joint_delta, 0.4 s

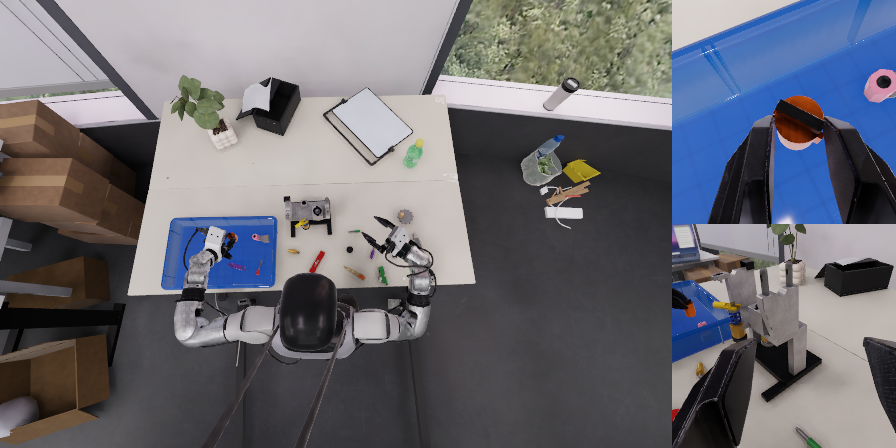R joints -6 -44 -25 -22 47 31 55, 283 -154 196, 60 80 -7, 80 -60 -1, 59. L joints 15 74 16 -4 -54 29 -28, 268 316 62, 67 -23 -71, -35 -94 -3, 26. Camera 19 -43 1053, 30 0 -95, 3 -100 1

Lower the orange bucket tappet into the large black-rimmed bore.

R500500500500500500500501 L500498511502491503495486
